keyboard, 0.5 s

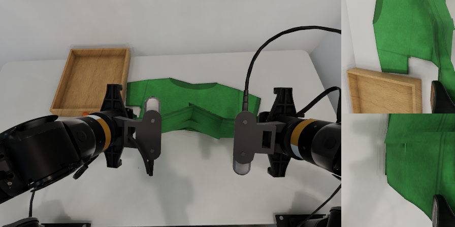R 154 381 185, -13 80 58, 5 -58 81, 12. L -98 389 204, 17 81 56, -5 57 -82, 12. Camera 621, -3 87 49, 100 4 0

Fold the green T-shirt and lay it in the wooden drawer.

R> a2 f62 s39 x12 L> a3 f61 s39 x12
